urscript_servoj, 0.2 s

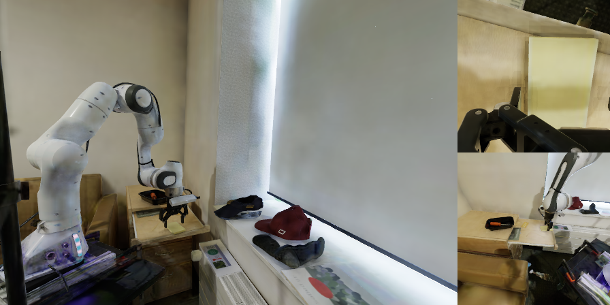R joints -6 37 1 -131 0 168 -73, 500 -45 21, -1 0 -100, -91 40 1, 91. Camera -380 -821 555, 88 46 -12, 46 -89 2
servoj([-0.1077, 0.6463, 0.0124, -2.2950, -0.0026, 2.9341, -1.2799])
rq_move(0)

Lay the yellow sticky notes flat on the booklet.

servoj([-0.1113, 0.6896, 0.0137, -2.2742, -0.0019, 2.9613, -1.2823])
